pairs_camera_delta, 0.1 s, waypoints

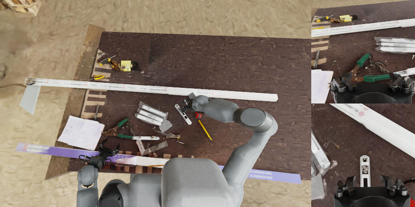R 208 34 1306, -20 12 97, 83 -50 24, 62. L -275 247 1131, 24 -46 86, 95 27 -12, 89. Camera 1277, 1 -41 -91

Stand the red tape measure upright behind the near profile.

R: position x=+3 y=-2 z=-9 rotation rx=-0.1 ry=+0.2 rz=+0.1 grip=+1
